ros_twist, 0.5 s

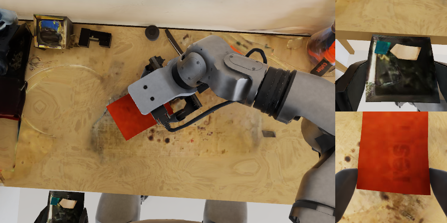R 225 28 58, -29 47 -83, 85 52 0, 76. L 11 205 -1, 80 -6 -60, -4 -100 5, 70. Camera 158 -1 699, 7 1 -100, 0 -100 -1

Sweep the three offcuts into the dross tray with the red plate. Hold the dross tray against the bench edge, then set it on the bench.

right_twist: {linear: {x: 0.038, y: -0.040, z: 0.017}, angular: {x: -0.30, y: -0.18, z: -0.09}}
right_gripper: {position: 0.034}
left_twist: {linear: {x: 0.000, y: 0.000, z: 0.000}, angular: {x: 0.00, y: 0.00, z: 0.00}}
left_gripper: {position: 0.029}
